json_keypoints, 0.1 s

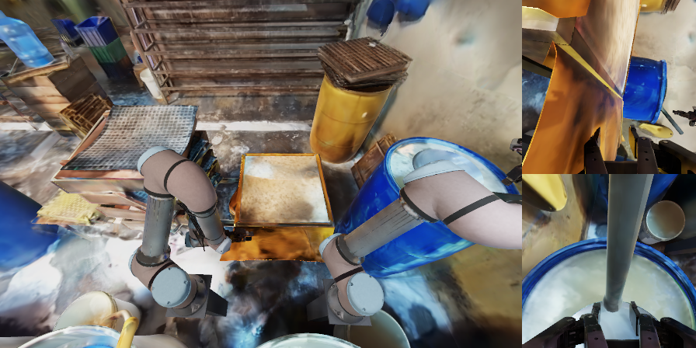R 362 -910 1112, 0 0 -100, -26 97 0, 41. L 273 86 715, 15 -97 -21, 20 -18 96, 40. Camera -109 -3 1724, 62 4 -78, 4 -100 -2
{"right": {"points": [362.4, -910.0, 1232.4, 370.0, -939.2, 1112.3, 354.4, -880.6, 1112.4]}, "left": {"points": [255.7, 202.1, 740.7, 279.4, 80.7, 744.2, 267.6, 91.5, 686.5]}}

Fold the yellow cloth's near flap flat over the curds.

{"right": {"points": [362.5, -910.1, 1232.3, 370.0, -939.0, 1112.2, 354.4, -880.7, 1112.4]}, "left": {"points": [259.0, 199.1, 765.3, 288.9, 79.1, 761.2, 265.8, 90.3, 706.8]}}
